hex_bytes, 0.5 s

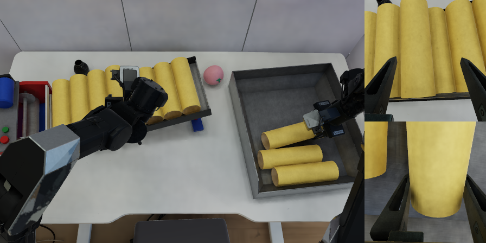R 403 824 412, -31 95 4, -30 -13 95, 54. L -134 666 419, -22 59 78, 97 18 14, 76. Camera 863, 1 88 47, 100 -1 0

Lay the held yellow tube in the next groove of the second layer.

A238CF59478B7F67C592B9599516265C183E98C31A
